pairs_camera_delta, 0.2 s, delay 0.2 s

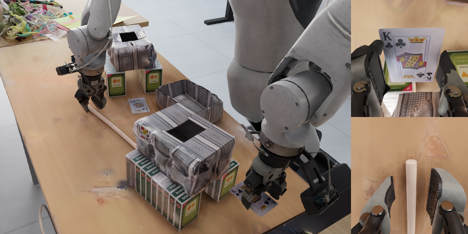R -264 -31 1074, -17 71 68, 71 -39 58, 36. L 165 160 694, -11 77 63, -77 33 -54, 52. Camera 630, 5 -81 -58

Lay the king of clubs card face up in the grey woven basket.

R: position x=+2 y=-28 z=-20 rotation rx=-0.3 ry=-0.6 rz=-0.4 grip=+1 | L: position x=+65 y=-49 z=+57 rotation rx=-1.0 ry=+2.3 rz=+0.9 grip=-5
